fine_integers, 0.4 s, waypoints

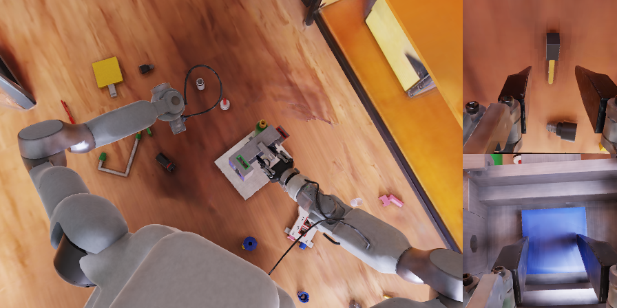R 406 48 225, 35 83 -43, -92 39 0, 40. L 436 416 80, 23 26 -94, -78 62 -1, 34. Camera 122 3 1427, 19 10 -98, 46 -89 0
40602,4803,22526,-11593,17500,7303,3955,43600,41638,8000,-12291,25269,2002,3405

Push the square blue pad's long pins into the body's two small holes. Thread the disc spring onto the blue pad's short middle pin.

40326,4636,22507,-11619,17527,7316,3796,43577,41645,8035,-12331,25238,1879,3306
